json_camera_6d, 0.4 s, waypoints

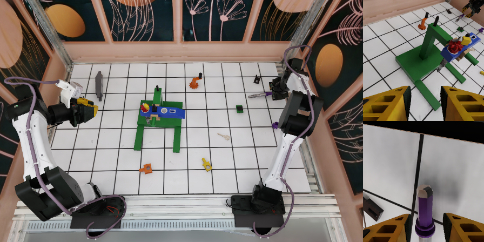R 444 -137 1153, -2 12 99, 17 98 -11, 32. L -304 -50 813, 69 -24 68, 70 47 -54, 28. Camera 967, 1 -49 -87
{"right": {"position": [0.444, -0.137, 1.153], "rotation": [0.986, -0.162, 0.038, 0.165, 0.980, -0.114], "gripper": 0.032}, "left": {"position": [-0.304, -0.050, 0.813], "rotation": [0.186, -0.852, -0.490, 0.698, 0.465, -0.544], "gripper": 0.028}}

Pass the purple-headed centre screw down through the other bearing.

{"right": {"position": [0.438, -0.138, 1.170], "rotation": [0.985, -0.172, 0.031, 0.174, 0.978, -0.116], "gripper": 0.033}, "left": {"position": [-0.303, -0.050, 0.813], "rotation": [0.186, -0.851, -0.491, 0.698, 0.466, -0.544], "gripper": 0.029}}
